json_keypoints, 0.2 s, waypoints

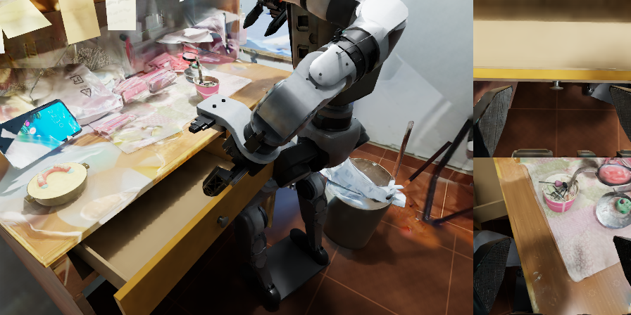R 192 35 260, 0 82 -58, 100 0 0, 82. L -127 357 163, 51 18 -84, 34 -94 1, 80. Camera -422 548 467, 63 -47 -62, -59 -81 0
{"right": {"points": [192.1, -63.4, 329.3, 140.8, 34.4, 260.1, 242.4, 34.8, 259.9]}, "left": {"points": [-188.2, 335.0, 264.3, -110.1, 309.4, 163.5, -144.5, 403.8, 162.9]}}

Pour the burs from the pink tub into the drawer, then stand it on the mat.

{"right": {"points": [191.0, -68.7, 333.0, 140.3, 29.1, 263.3, 242.5, 28.4, 262.9]}, "left": {"points": [-188.2, 335.1, 264.3, -109.8, 308.7, 163.5, -144.7, 404.5, 162.9]}}
